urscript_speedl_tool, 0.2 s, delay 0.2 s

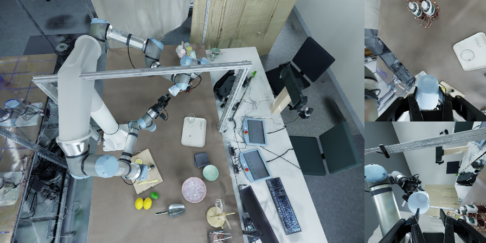R -101 1320 901, 68 -20 70, 14 98 15, 59. L -27 1260 950, -59 80 -5, 67 46 -59, 59. Camera 1770, 0 89 46, 100 0 0

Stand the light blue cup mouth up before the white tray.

speedl(in_tool([0.008, 0.000, 0.015, 0.01, 0.01, 0.01]), a=5) # right
rq_move(143) # right
speedl(in_tool([0.000, 0.000, 0.000, 0.00, 0.00, 0.00]), a=5) # left
rq_move(139) # left
